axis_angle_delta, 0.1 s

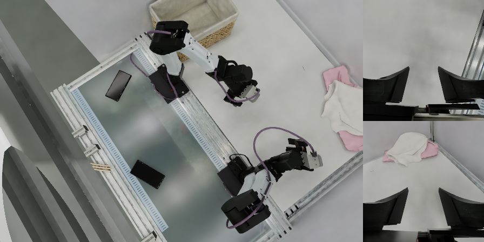R 274 -343 91, 92 -32 -21, -36 -92 -16, 80. L 201 15 78, 26 -71 -65, -95 -29 -6, 80. Camera -190 -40 1043, 9 13 -99, 81 -58 0

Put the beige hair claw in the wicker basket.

left position: -3.8 -2.2 0.0; rotation: 0.20 0.37 -0.91 10.1
